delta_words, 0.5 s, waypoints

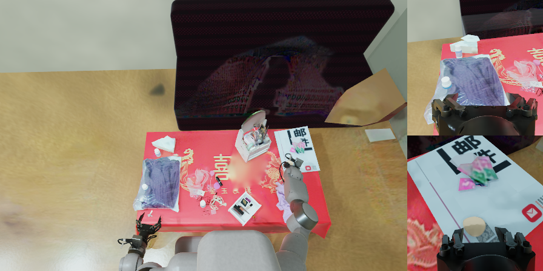R 565 1500 582, 29 80 53, 87 0 -48, 58. L -301 1320 230, 12 56 82, 99 2 -15, 88. Camera 1518, -2 88 48, 100 2 0

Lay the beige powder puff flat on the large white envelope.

R left 11 up 60 near 10 tipaway 1 ccw 1 open 17 L right 0
